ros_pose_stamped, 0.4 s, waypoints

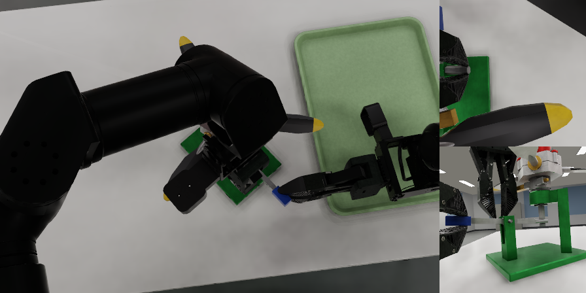R 353 -78 83, -9 99 -4, -7 -5 -100, 14. L 388 3 87, -1 1 -100, 82 58 0, 13. Camera 151 55 1082, 28 -3 -96, -10 -99 0
right_pose: {position: {x: 0.3527, y: -0.0781, z: 0.0826}, orientation: {x: -0.721, y: -0.006, z: 0.059, w: 0.691}}
right_gripper: {position: 0.0140}
left_pose: {position: {x: 0.3878, y: 0.0030, z: 0.0868}, orientation: {x: -0.460, y: -0.888, z: -0.001, w: 0.004}}
left_gripper: {position: 0.0127}

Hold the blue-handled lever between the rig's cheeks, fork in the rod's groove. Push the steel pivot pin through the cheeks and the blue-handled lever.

right_pose: {position: {x: 0.3529, y: -0.0781, z: 0.0826}, orientation: {x: -0.720, y: -0.006, z: 0.060, w: 0.691}}
right_gripper: {position: 0.0000}
left_pose: {position: {x: 0.3889, y: 0.0008, z: 0.0867}, orientation: {x: -0.460, y: -0.888, z: 0.004, w: -0.003}}
left_gripper: {position: 0.0277}
